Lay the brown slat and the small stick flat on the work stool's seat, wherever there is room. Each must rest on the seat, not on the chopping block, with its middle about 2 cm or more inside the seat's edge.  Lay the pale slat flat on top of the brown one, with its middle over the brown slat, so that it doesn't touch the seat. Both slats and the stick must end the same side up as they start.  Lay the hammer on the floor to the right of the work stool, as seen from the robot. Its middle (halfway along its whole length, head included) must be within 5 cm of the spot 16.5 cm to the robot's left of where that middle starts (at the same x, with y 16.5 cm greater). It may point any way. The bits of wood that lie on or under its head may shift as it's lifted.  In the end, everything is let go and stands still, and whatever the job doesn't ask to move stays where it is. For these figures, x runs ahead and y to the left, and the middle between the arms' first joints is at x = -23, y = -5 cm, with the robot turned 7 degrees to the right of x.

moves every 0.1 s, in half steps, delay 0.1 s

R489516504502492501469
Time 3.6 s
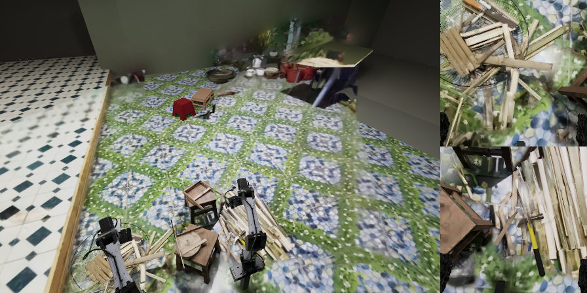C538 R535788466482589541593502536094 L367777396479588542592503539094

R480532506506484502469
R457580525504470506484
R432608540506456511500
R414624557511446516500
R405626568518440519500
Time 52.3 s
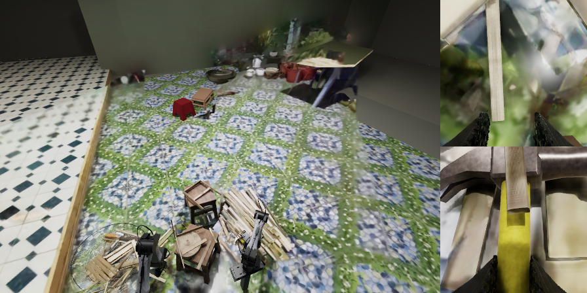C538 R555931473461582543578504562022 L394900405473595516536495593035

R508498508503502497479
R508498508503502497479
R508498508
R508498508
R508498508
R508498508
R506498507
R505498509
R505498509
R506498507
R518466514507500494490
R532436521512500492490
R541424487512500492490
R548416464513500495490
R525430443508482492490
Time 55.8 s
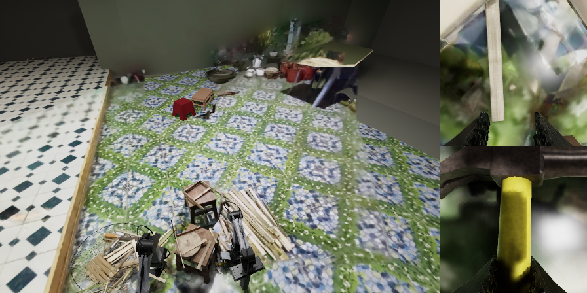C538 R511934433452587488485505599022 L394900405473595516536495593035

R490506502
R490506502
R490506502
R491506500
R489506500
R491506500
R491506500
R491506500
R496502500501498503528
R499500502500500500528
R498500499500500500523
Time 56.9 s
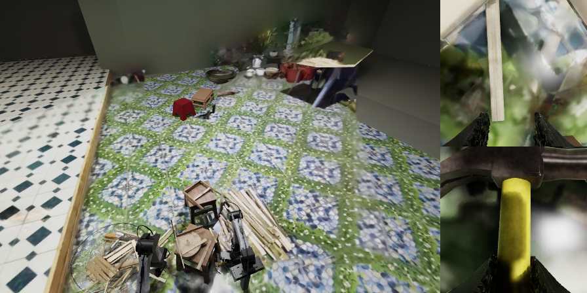C538 R510935434451587490485503599049 L394900405473595516536495593035

R500498496
R501498494
R500498491
R500498489
R500498491
R500498489
R500498489494500499500
R500498489
R500498489494500499500
R500498489494500499500
R500498489
R500498489
R500478489 L495522496497498501518
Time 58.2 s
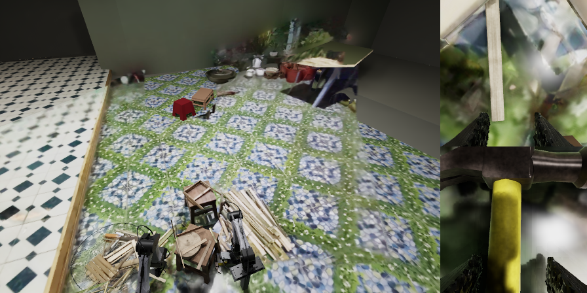C538 R510935435451587491485502599049 L394900405473595516536495593035

R500456489 L491542490495496502518
R510430498494506498500 L487570484493496506509
R516414509496510498500 L485586480492494509500
R520420515496512498500 L482580486493494510500
R533430519494520498500 L485578495499494513500
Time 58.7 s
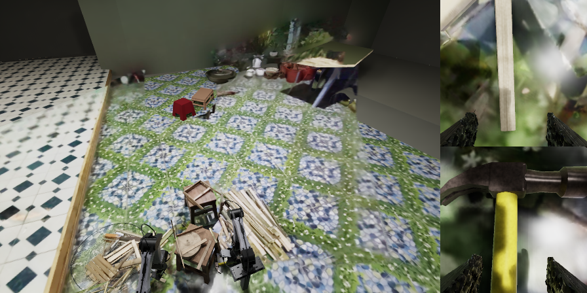C538 R511925436451587493487501599049 L393911403471595510536501593052

R542436518491526496500 L485580500501494513500
R542444514491524496500 L486574498501494513500
R545448522491528496500 L485572495500494511500
R550450526489532495500 L486568498501496507500
R540462513487526494500 L490550498502498505500
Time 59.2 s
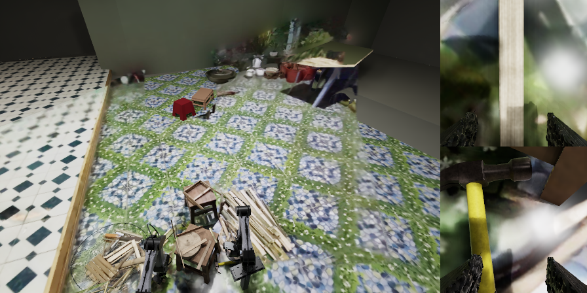C538 R519914446451587503504499600049 L391926403466594508533504594052

R542462518488530497500 L491530492
R542464518486532496500 L494516489
R537470514487528499500 L495516487
R537470520490526498500 L495516487
R531474520490524498500 L497516488
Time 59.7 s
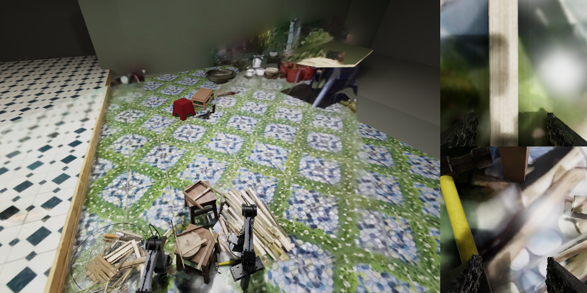C538 R528908453454588511523500597049 L391929404465593509533503594052

R531474520492522499500 L497516488
R527474527494520499500 L497516488
R521480518496514500500 L497516488
R518482514496512500500 L497516488
R516482509496512500500 L497516488
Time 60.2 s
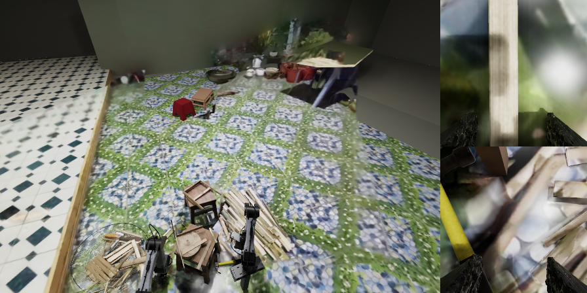C538 R532905456455588513533503594049 L391929404464593509533503594052

R518482514496512498500 L497516486
R517480521498512499500 L497516488
R519480521498512499500 L497516488
R519480521498512499500 L497516486
R515482515498510499500 L497516488
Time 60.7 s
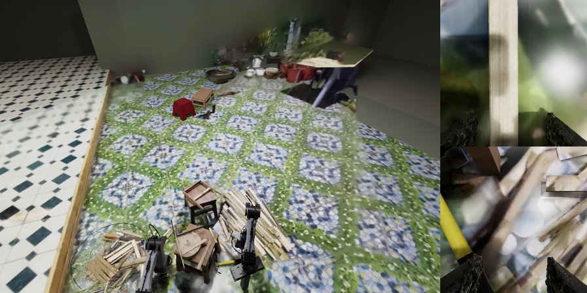C538 R535904458456588515539504592049 L391929404464593509533503594052

R510484511498506499500 L497516488
R509486508 L497516488
R508486508 L497516488
R509486510 L497516488
R509486510 L497516486
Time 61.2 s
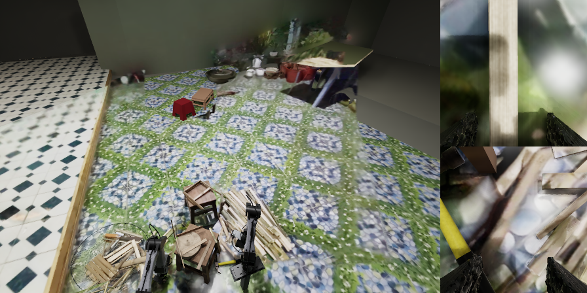C538 R535904459456589515540505591049 L390929404464593509533503594052

R509486510 L499516487
R509486510 L499516487
R508486508 L500516485
R508488508 L500516485
R503494503 L500516485
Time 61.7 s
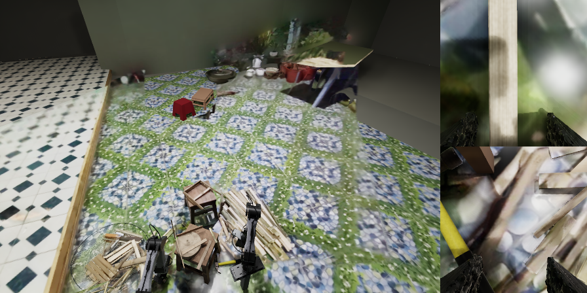C538 R536903460456589516541504591049 L390929404463592510533503594052

L500516485
L502516486
L500516485
L500516485
L500516485
L500516485
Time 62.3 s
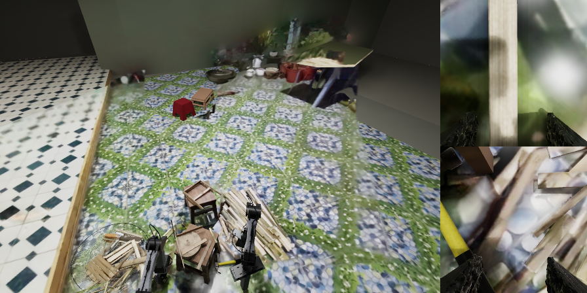C538 R536903460457589515542505591049 L390929404463592510533503594052

L500516485
L500516485
L500516485
L500516485
L501510494498500499460
L499506502500500500460
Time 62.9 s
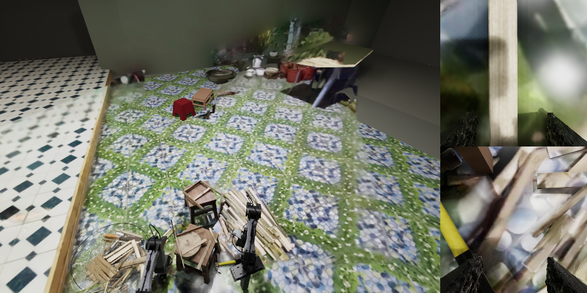C538 R536902460457589515542505591049 L390929404462592510533503594034

L504504502501500498466
L506498501500500496481
L506498501500500496481
L506500501500500496481
L506500501
L506500501
L506500501
L506500501
L506500501
L506500501
L506500501
L506498502
L506498502
L525474498499508493490
L545448491497516488490
L554434497499530478490
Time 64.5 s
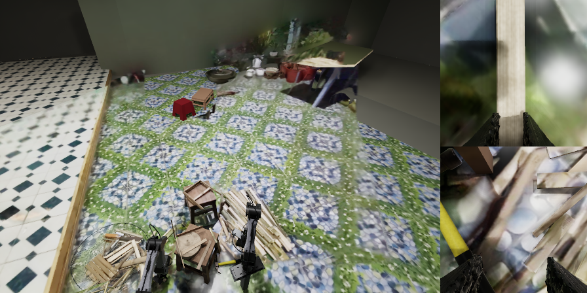C538 R536902460457589515542505591049 L391927403464593510534503594019

L554430506500542476490
L558422501501558477490
L569410493501570477490
L572380466499574487490
L573360451498572495490
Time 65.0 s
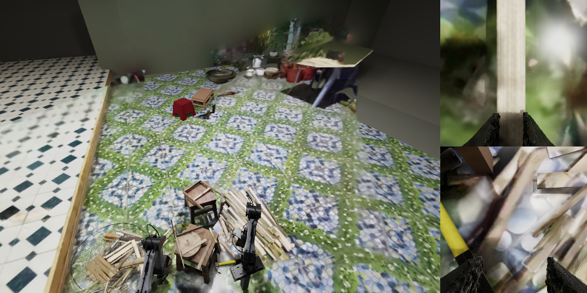C538 R536902460457589515542505591049 L402912396484598513560500580019

L560342458507566509490
L542338464510556522490
L530340465510544526490
L519344460509534530490
L520340463509530530490
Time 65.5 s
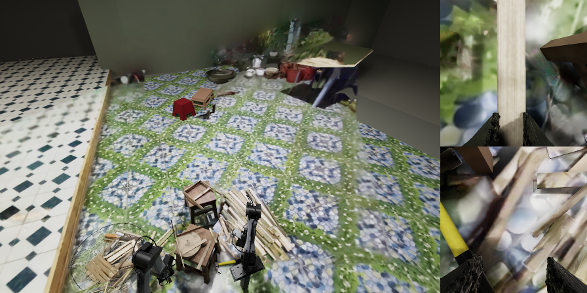C538 R536902460457589515542505591049 L418877394491594534585490551019

L520340459507528529490
L524346456502530529490
L529348463502530529490
L552378461494546530490
L573408462484562532490
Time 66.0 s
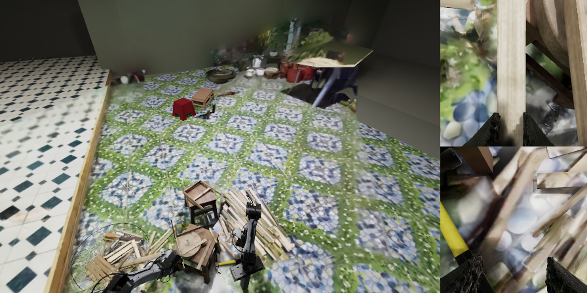C538 R536902460457589515542505591049 L431847391497590544595490529019

L607444483490576528490
L641466507497584523490
L652510522500586515490
L658534538504582511490
L629558560506562502490
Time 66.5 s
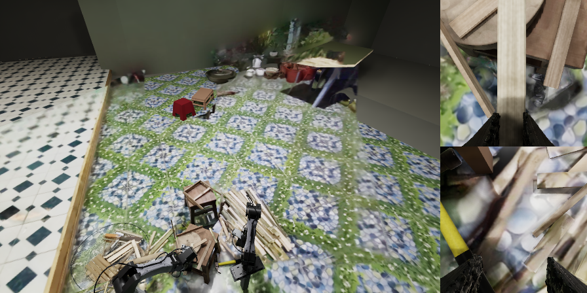C538 R536902460457589515542505591049 L456841391504593537599502483019

L610566578506544496490
L579560580508526491490
L557552579509514489490
L541532566511508490490
L537520555513506490490
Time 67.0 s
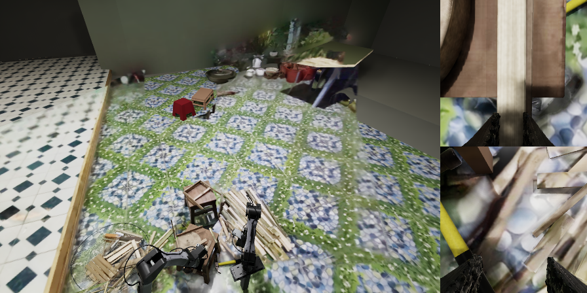C538 R536902460457589515542505591049 L469859401509595531593504464019

L527506544514504493490
L515500535512500497490
L510494526512500498490
L508492521509502500490
L508492521509502500490
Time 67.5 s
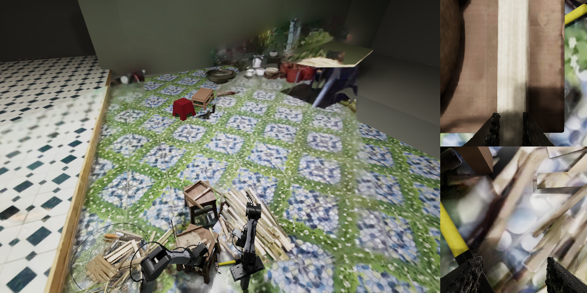C538 R536902460457589515542505591049 L471861404511593534593502463019

L508492521509502500490
L508492521509502500490
L508492521509502500490
L508492521509502500490
L507492518507500499490
L504492517506500501490
L502494512
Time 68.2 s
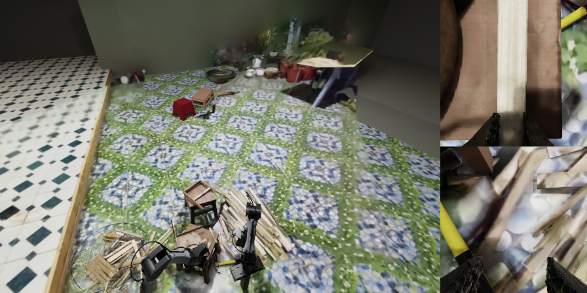C538 R536902460457589515542505591049 L472861405512593535593502463019

L499496508
L497496507
L497496507
L498496506
L498496506
L498496506
L498496506
L498496506
L498496506
L500498504
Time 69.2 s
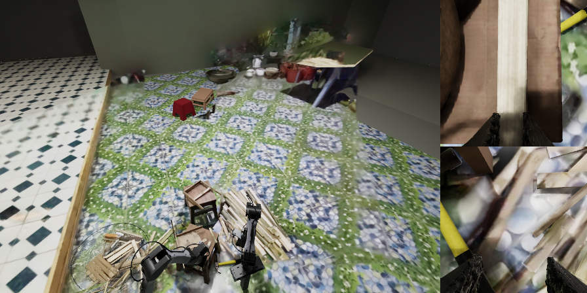C538 R536902460457589515542505591049 L472861406511593536593503463019

L501498503
hold
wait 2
L502500501500500500522
L500500500500500500522
L500500500500500500519
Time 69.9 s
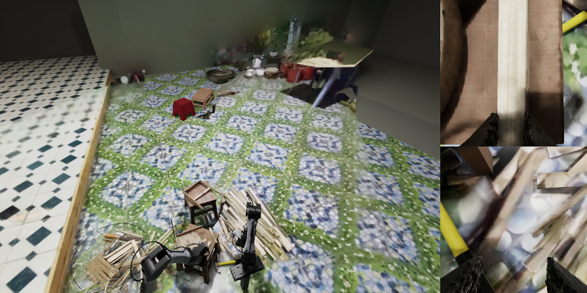C538 R536902460457589515542505591049 L472860407511592537593503463039

hold
hold
hold
L502472501501500498516
L503442503502500496516
